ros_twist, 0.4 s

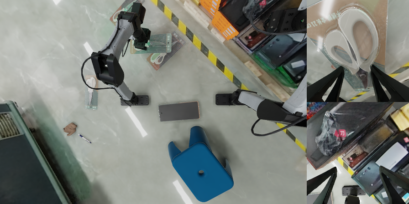R 278 -356 307, 44 0 -90, -1 -100 0, 98. L 345 201 86, -4 -5 -100, 95 -31 -2, 61. Camera 23 -4 853, -4 21 -98, -2 -98 -21

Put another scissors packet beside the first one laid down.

right_twist: {linear: {x: 0.000, y: 0.000, z: 0.000}, angular: {x: 0.00, y: 0.00, z: 0.00}}
right_gripper: {position: 0.098}
left_twist: {linear: {x: 0.233, y: 0.117, z: -0.043}, angular: {x: -0.03, y: 0.00, z: 0.97}}
left_gripper: {position: 0.021}
